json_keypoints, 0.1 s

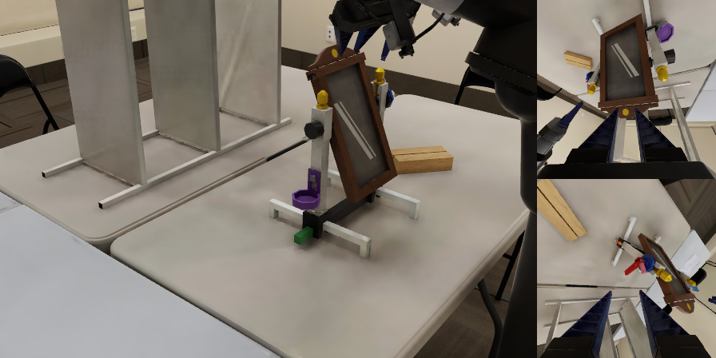R 425 -203 302, 0 45 -90, -46 79 39, 51. L 376 13 364, 42 -26 -87, 37 92 -10, 32. Camera -206 912 640, 58 -68 -45, -76 -65 0
{"right": {"points": [425.2, -256.2, 409.8, 441.6, -231.0, 288.3, 408.9, -174.6, 316.3]}, "left": {"points": [325.8, 44.6, 468.4, 385.7, 36.8, 361.6, 366.5, -10.7, 366.6]}}

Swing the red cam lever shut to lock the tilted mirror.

{"right": {"points": [425.3, -256.4, 409.7, 441.6, -231.2, 288.2, 408.8, -174.6, 316.4]}, "left": {"points": [322.6, 45.3, 478.0, 383.1, 37.4, 371.5, 363.6, -10.1, 376.5]}}
